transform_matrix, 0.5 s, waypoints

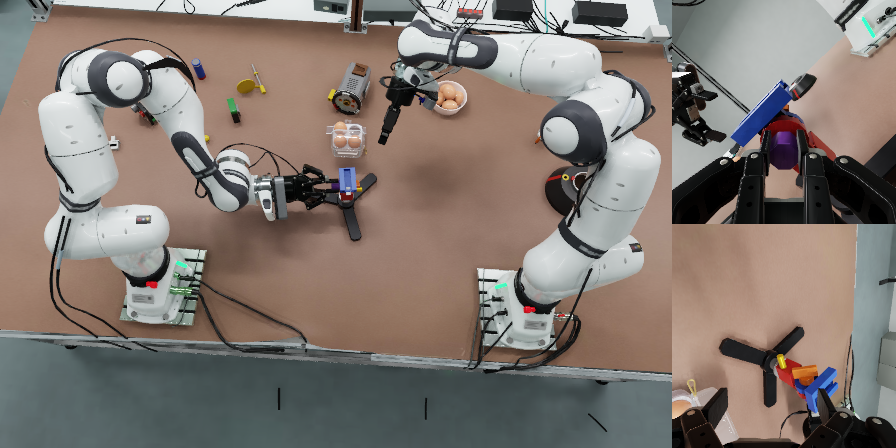R 377 -93 201, -61 26 -75, -74 16 65, 88. L 254 35 138, 11 -99 4, -69 -11 -72, 26. Camera -302 10 1276, 36 1 -93, 6 -100 1
right matrix: -0.288 -0.742 -0.605 0.377 -0.953 0.158 0.260 -0.093 -0.098 0.652 -0.752 0.201; gripper: 0.088
left matrix: -0.719 -0.687 0.109 0.254 -0.049 -0.106 -0.993 0.035 0.694 -0.719 0.043 0.138; gripper: 0.026

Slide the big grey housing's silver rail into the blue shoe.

right matrix: -0.059 -0.866 -0.497 0.407 -0.992 -0.003 0.122 -0.078 -0.107 0.501 -0.859 0.207
left matrix: -0.712 -0.693 0.117 0.252 -0.083 -0.082 -0.993 0.044 0.698 -0.717 0.001 0.123; gripper: 0.000
